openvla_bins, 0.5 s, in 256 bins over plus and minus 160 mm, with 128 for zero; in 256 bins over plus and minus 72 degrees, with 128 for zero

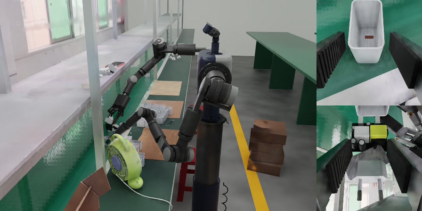R -297 101 1849, -38 83 -40, 87 17 -47, 41. L -300 219 1841, -62 55 57, 49 -29 82, 50. Camera 874, 0 -94 -34

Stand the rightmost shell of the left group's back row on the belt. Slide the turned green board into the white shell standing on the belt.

122 137 121 128 128 128 95 128 133 129 128 128 128 85
